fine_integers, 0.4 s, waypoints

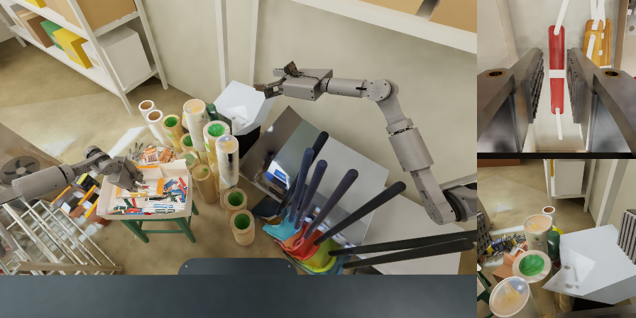R 666 -84 905, 62 69 -37, 75 -66 1, 81. L 511 414 488, 18 -5 -98, -98 6 -18, 17. Base. Camera 64 -1 1357, 56 0 -83, 0 -100 0
66617,-8390,90538,-20801,-9431,-14084,8060,51139,41380,48763,-20742,22139,-2482,1703,0,0,0

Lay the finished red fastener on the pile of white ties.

66620,-8367,90539,-20814,-9431,-14078,8060,51393,41115,47508,-20725,22308,-2387,1800,0,0,7
